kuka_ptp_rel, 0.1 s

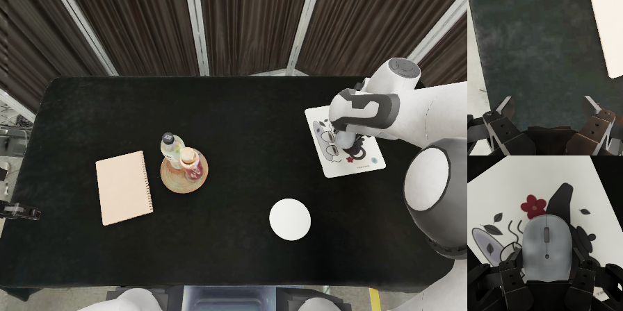R joints -15 29 3 -120 -3 149 -38, 569 -367 39, 0 0 -100, -29 -96 0, 59. L joints 24 -17 30 -159 14 143 -4, 237 543 149, 0 0 -100, 1 -100 0, 84. Camera 147 -12 854, 37 2 -93, 5 -100 0

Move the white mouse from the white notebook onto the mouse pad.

R: PTP_REL {A1 -0.02, A2 0.42, A3 -0.03, A4 0.07, A5 -0.03, A6 0.33, A7 -0.02}
R: GRIP(18.4)
L: GRIP(84.8)
